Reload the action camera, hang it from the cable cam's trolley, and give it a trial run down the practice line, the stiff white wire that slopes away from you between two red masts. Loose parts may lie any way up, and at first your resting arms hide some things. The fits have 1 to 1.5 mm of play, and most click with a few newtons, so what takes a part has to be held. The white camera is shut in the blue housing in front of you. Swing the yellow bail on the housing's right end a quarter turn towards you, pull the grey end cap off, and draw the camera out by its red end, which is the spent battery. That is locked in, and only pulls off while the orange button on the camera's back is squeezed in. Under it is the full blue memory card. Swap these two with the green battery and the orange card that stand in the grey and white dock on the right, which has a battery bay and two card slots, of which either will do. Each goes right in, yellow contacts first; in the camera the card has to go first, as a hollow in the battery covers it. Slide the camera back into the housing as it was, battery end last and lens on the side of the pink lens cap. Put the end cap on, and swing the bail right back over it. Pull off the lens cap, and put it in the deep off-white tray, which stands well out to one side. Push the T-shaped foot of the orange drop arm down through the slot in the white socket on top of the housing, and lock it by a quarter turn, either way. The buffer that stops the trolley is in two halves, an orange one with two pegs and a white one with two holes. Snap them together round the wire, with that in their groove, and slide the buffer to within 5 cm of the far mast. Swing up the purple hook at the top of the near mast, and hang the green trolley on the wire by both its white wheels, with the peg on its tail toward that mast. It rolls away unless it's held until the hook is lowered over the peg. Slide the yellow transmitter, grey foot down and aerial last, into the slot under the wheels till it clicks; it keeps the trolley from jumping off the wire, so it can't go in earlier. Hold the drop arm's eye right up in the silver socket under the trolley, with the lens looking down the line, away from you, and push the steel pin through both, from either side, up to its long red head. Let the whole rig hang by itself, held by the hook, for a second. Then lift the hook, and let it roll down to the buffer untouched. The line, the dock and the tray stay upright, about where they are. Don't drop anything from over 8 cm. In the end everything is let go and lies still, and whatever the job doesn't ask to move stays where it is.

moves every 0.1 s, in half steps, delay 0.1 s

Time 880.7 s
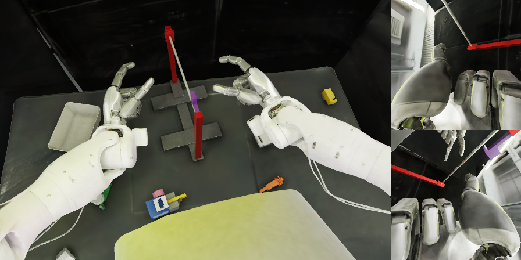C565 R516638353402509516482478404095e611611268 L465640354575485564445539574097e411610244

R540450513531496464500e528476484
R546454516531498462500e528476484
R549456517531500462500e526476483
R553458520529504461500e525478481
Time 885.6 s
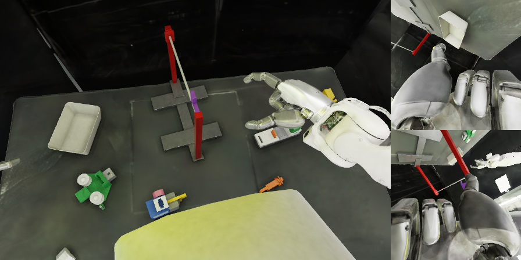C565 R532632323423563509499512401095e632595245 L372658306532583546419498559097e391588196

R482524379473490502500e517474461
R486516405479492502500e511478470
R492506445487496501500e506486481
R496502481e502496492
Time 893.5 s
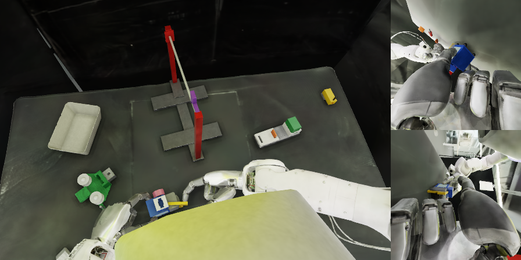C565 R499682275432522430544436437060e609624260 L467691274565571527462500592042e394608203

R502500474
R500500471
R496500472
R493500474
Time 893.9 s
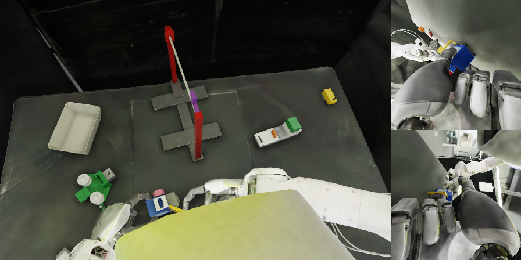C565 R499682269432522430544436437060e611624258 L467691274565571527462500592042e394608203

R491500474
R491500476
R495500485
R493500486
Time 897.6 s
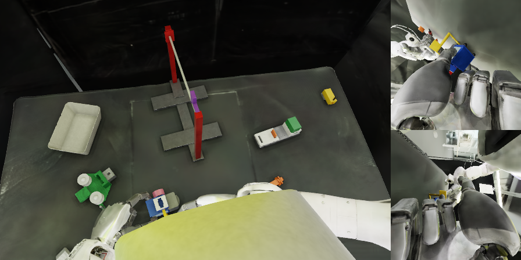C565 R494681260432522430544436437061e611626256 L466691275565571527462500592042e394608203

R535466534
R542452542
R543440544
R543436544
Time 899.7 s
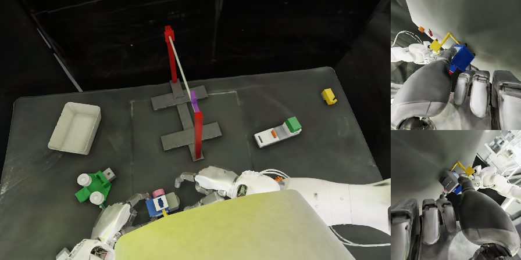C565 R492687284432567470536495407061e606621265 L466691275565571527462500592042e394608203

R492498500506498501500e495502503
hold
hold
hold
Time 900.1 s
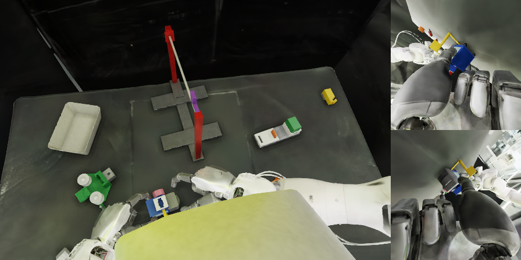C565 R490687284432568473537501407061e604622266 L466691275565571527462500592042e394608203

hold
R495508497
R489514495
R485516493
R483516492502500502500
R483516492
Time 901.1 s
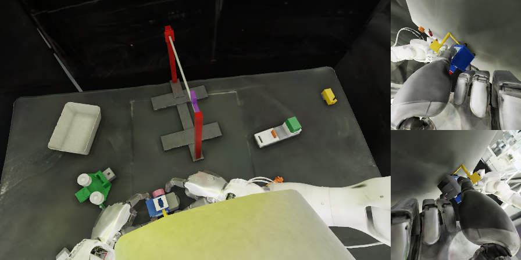C565 R485692282431567473537501407055e599626266 L467691274565571527462500592042e394608203

R498500498500500500460
R500498500500500500462
R500500500500500500462
R500500500500500500462
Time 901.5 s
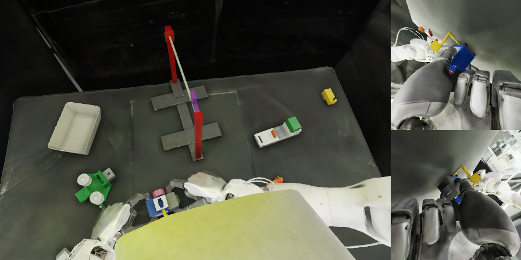C565 R484693282431567473537501407041e599626266 L467691274565571527462500592042e394608203

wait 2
R509500504
R519500508
R525502509
R525502509
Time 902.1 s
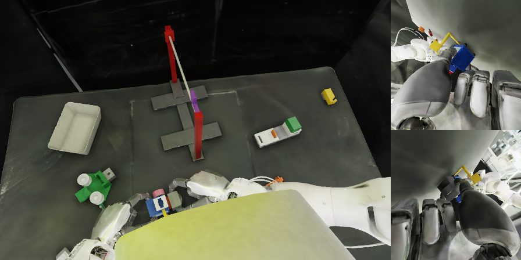C565 R487693283431567473537501407041e601626266 L467691274565571527462500592042e394608203

R525500509
R524500511
R515500507
R507492504
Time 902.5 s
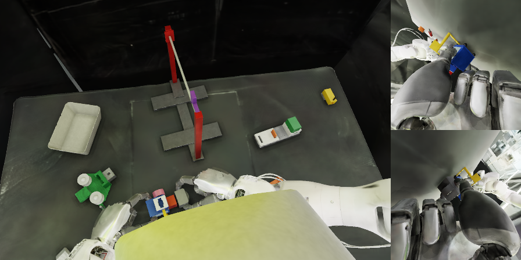C565 R492693285431567473537501407041e604624265 L467691274565571527462500592042e394608203

R504482501
R503450503
R502420502
R501448504
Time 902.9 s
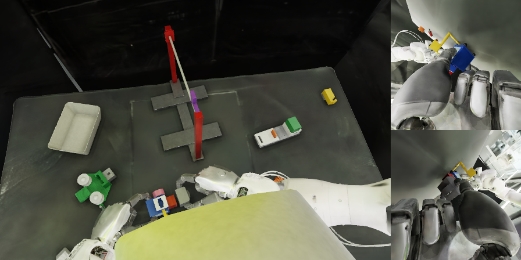C565 R492685285431567473537501407041e606621265 L467691274565571527462500592042e394608203

R502488502
hold
hold
R519506516498508502490e513500488
R572520555496532501490e539500462
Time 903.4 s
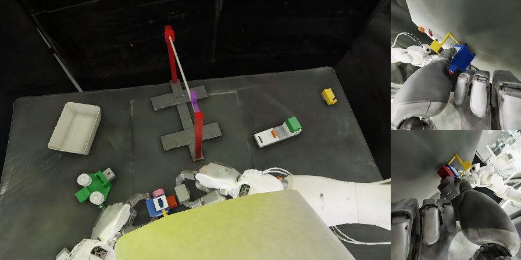C565 R493681286431567474536501407041e610618264 L467691274565571527462500592042e394608203

R638536590496554499490e566492431
R688546597497562493490e575480418
R690540577500556490490e565468426
R636524544502536490490e541474452
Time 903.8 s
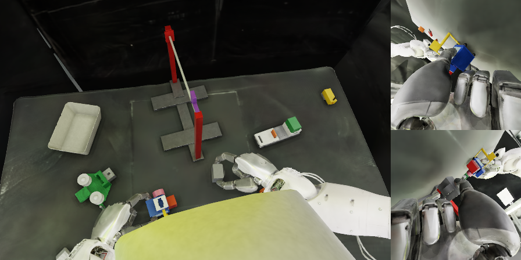C565 R523688303427568500499499400041e621616252 L467691274565571527462500592042e394608203

R556510514501514496490e516488481
R510502502
hold
hold
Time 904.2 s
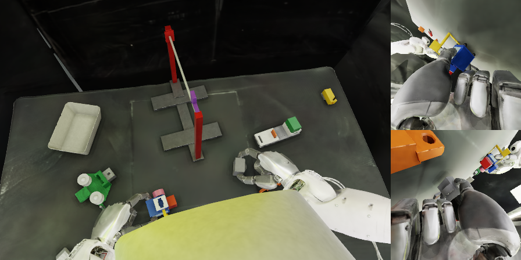C565 R535690306429570508488499401041e625613247 L467691274565571527462500592042e394608203

hold
R500504500
R500510500
R500514500
R500514500
R500512500
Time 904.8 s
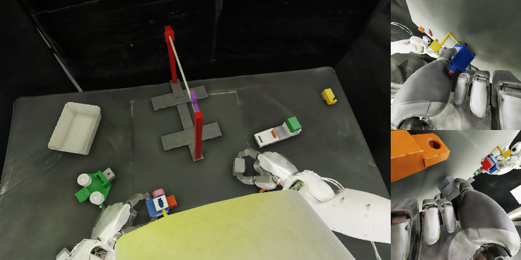C565 R535692307429570508488500401041e625614248 L467691274565571527462500592042e394608203

R498510498
R498506498500500500514
R500502500500500498507
R500500500500500498507
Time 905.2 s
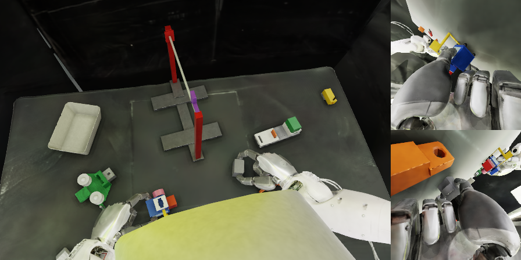C565 R535694306429570508488500401042e624615248 L467691274565571527462500592042e394608203

hold
hold
hold
R500502500500500500514
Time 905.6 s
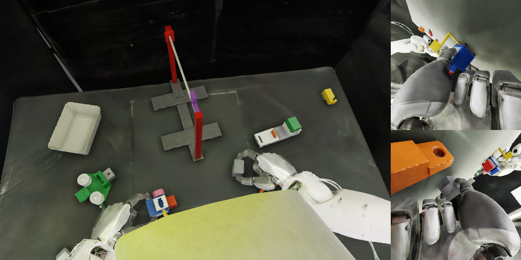C565 R535694306430571508488500401043e624615248 L467691274565571527462500592042e394608203

R500502500500500500514
R500500500500500500508
hold
hold
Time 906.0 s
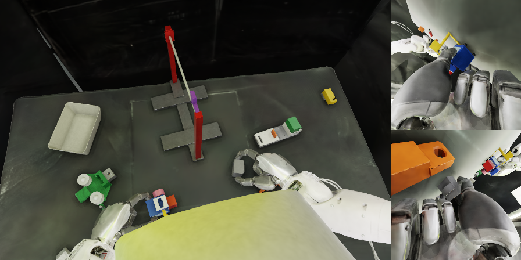C565 R535694306430571508488500401056e624615248 L467691274565571527462500592042e394608203

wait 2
R508492500
R515484497
R519482498
R519482498
R512478501
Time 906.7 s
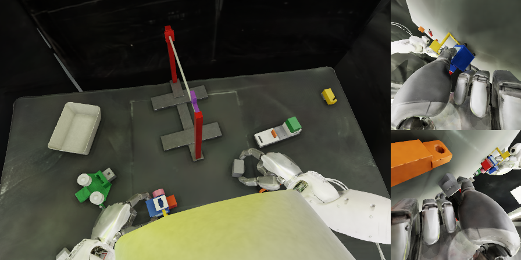C565 R538691306430571508488500401056e626612246 L467691274565571527462500592042e394608203

R506476501
R502448500
R502420500
R503448503
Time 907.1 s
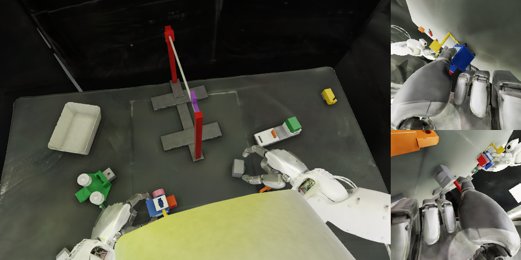C565 R538682306430571508488500401056e629607245 L467691274565571527462500592042e394608203

R503486503
hold
hold
R472476488500500500496
R444450475
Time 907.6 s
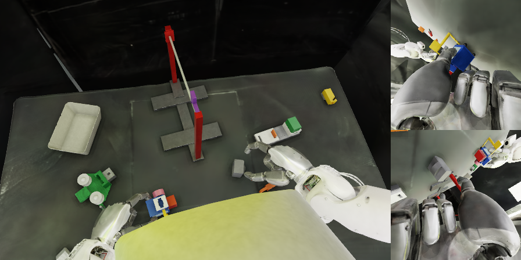C565 R538677305430571508488500401056e630604244 L467691274565571527462500592042e394608203

R437442472500500500493
R436442474500500500495
R462466486
R491490496
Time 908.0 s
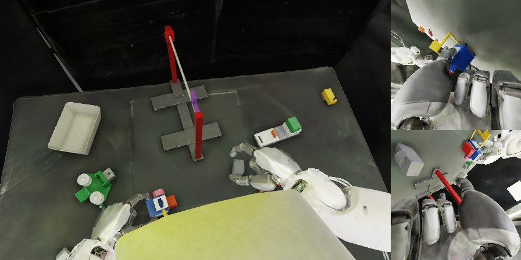C565 R526666300430571508488499401049e630605245 L467691274565571527462500592042e394608203

hold
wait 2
R490506498500496502500e495508505
R465524492500486502500e482528518
R431544481500474502500e464550533
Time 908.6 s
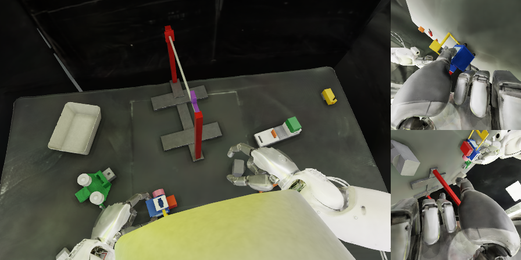C565 R523667300429570506490500400049e628607247 L467691274565571527462500592042e394608203

R403558468502464502500e445568543
R389562455502458502500e433574545
R385560444502456502500e425570543
R392552441500460502500e424562537
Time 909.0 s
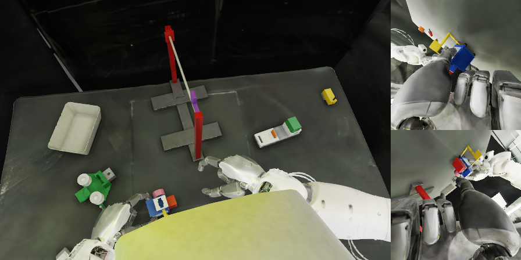C565 R504679292429570488517500402049e617619254 L467691274565571527462500592042e394608203

R411538450500468502500e435546527
R446522466502480502500e458528515
R479508485502492500500e485510505
R497502497
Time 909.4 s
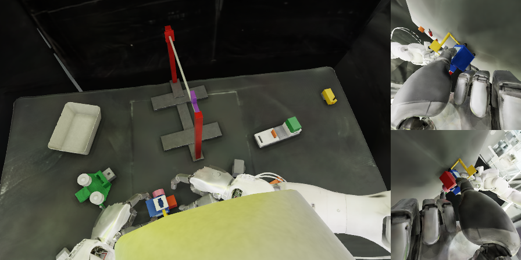C565 R489686284432569475536501407049e606628259 L467691274565571527462500592042e394608203

hold
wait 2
R494506499
R487512495
R485514495498500502500
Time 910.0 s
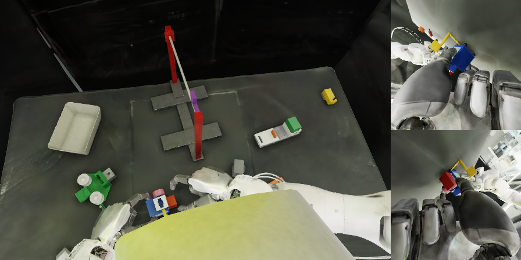C565 R488687283433569474536501407049e605629260 L467691274565571527462500592042e394608203

R485514495
R485514493
R483516492
R487512495500500500488
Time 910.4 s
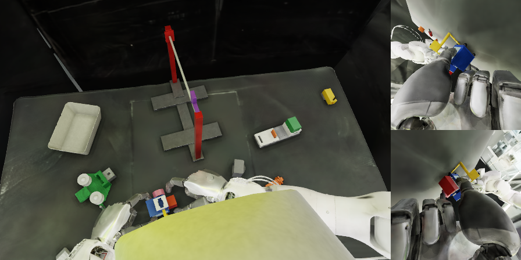C565 R484690282432569474537500407049e602631260 L467691274565571527462500592042e394608203

R491508496500500500488
R496504499502500500460
R500500500502500500465
R500500500500500500478
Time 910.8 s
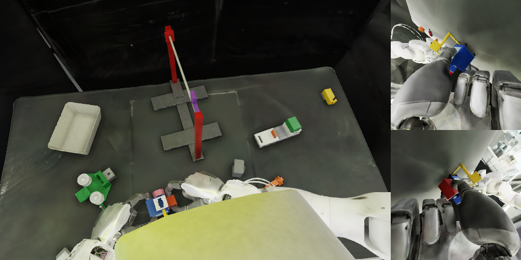C565 R483692281432569474537501407025e600632260 L467691274565571527462500592042e394608203

R500500500500500500478
R500500500500500500478
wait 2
R511500505
R521500509
R515500507
R513500507
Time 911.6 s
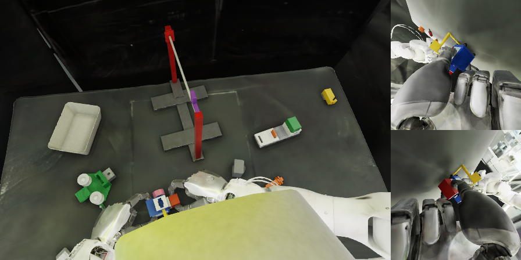C565 R485692282432569474537501407025e602631259 L467691274565571527462500592042e394608203

R517500508
R517500506
R513500505
R513500505
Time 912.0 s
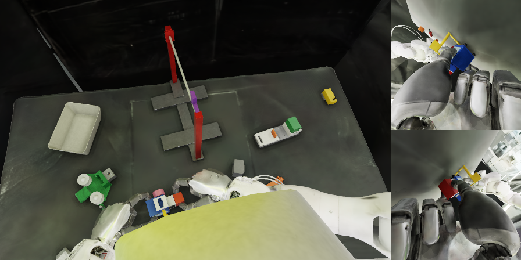C565 R488692283433569474537501407025e604630259 L467691274565571527462500592042e394608203

R513500505
R511500505
R509500504
R509500504
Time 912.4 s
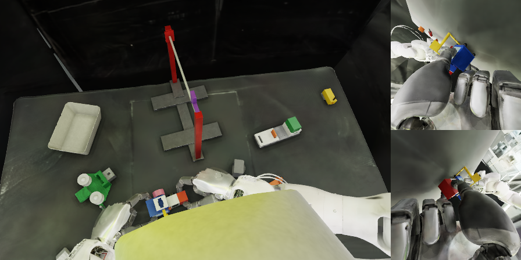C565 R491692284433569474537501407025e605629259 L467691274565571527462500592042e394608203

R509500504
R507500504
R507500504
R507500504
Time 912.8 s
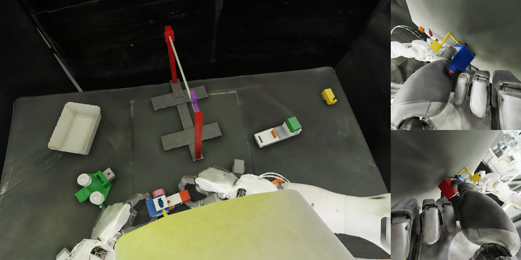C565 R493692285433569474537501407025e606628258 L467691274565571527462500592042e394608203

R505500503
R503498503
R506498501
R506500501
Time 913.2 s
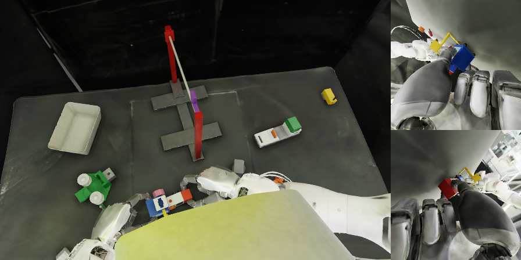C565 R494692286433569474537501407025e607628258 L467691274565571527462500592042e394608203

R505500503
R505500503
R505500503
R505500503
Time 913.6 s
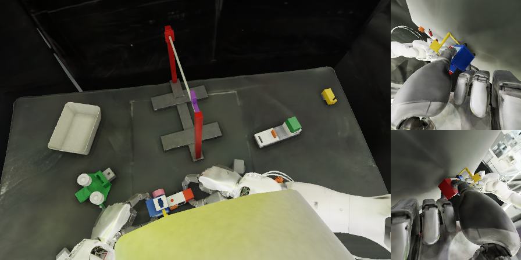C565 R495692286433569474537501407025e608627258 L467691274565571527462500592042e394608203

R506498501
R504498501
hold
hold
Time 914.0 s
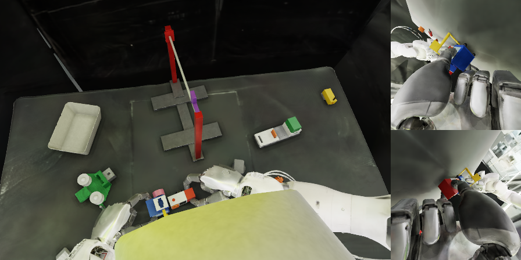C565 R496692287433569474537501407025e609627258 L467691274565571527462500592042e394608203

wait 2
R503490503494502501490 L500500500500500500520
R509478506490504500490 L500500500500500500520
R511474506490506500490 L500500500500500500518
R511474506490506500490
R509474504488504499490
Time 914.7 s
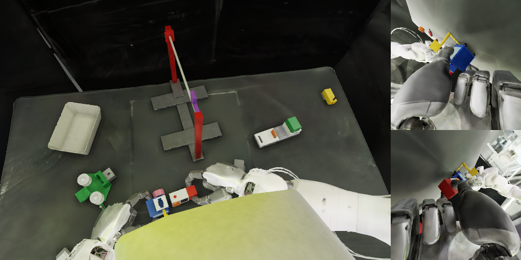C565 R498688287432567471534494406025e611625258 L467691274565571527462500592056e394608203

R509474506488504499490
R509474506488506499490
R511474506486506499490
R511474506486504497490
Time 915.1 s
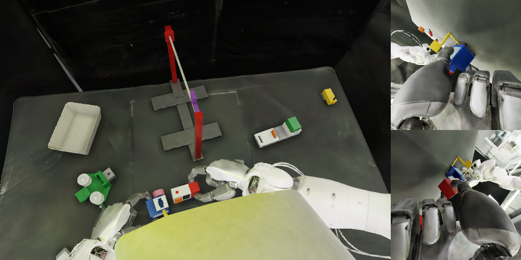C565 R500682288431564467530485406025e614622257 L467691274565571527462500592056e394608203

R509474506486504497490
R509476506486506499490
R513464507478508497490 L481480492498500500500
R517450508468510495490 L465460484497500497500e485454464
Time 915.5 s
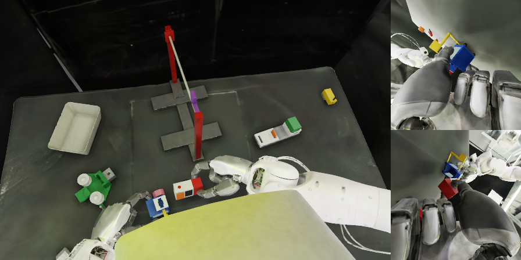C565 R502676289430561463526473407025e616619257 L466690274565571527462500592056e394606202

R514448509467510493490 L461456491488492489500
R512454509467510493490 L468464495478488481500
R509462506471510494490 L480474506480488481500
R507470504475510492490 L490482510483490484500
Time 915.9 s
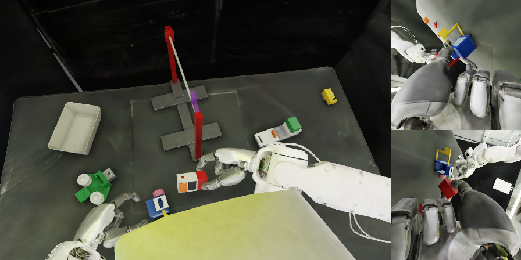C565 R504666291430554454518450415025e619614258 L460682273571567523457515589056e392598197

R506474501479510493490 L495486511483492484500
R504474501477512493490 L497488514482490482500
R502472500473514492490 L499488516480488479500
R500480502483510494490 L499490512487492487500
